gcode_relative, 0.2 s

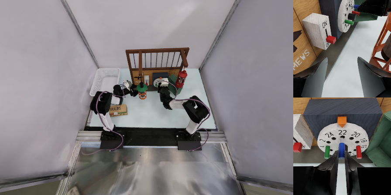R 419 -96 160, 99 5 -9, 5 -100 -2, 11. L 391 106 141, 45 -89 1, -89 -45 -1, 60. Camera -180 7 961, 50 2 -86, 1 -100 -2

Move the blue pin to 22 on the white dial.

T1 G91 G1 X3.0 Y0.7 Z-0.9 A0.0 B0.6 C0.5 S0.0
T2 G91 G1 X0.0 Y0.0 Z0.0 A0.0 B0.0 C0.0 S60.0
